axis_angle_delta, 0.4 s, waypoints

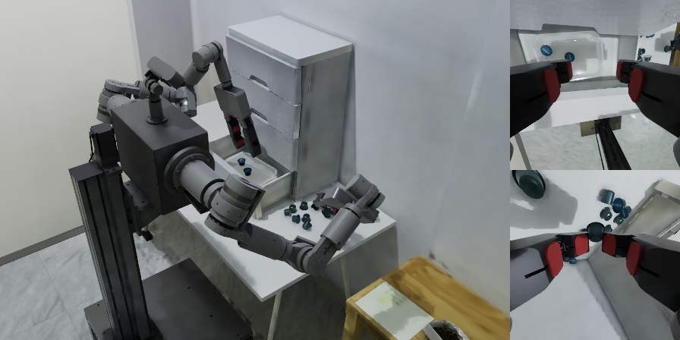R 576 -231 102, 30 70 -66, -56 68 47, 3. L 461 168 226, 19 -19 -96, -9 -98 18, 106. Camera -550 -1267 1316, 49 67 -56, 81 -59 0

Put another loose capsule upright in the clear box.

right position: -6.0 1.9 3.0; rotation: 0.50 0.74 -0.45 47.2; gripper: 0.0
left position: -0.9 -8.0 -1.0; rotation: -0.97 0.17 -0.20 16.6; gripper: 10.6
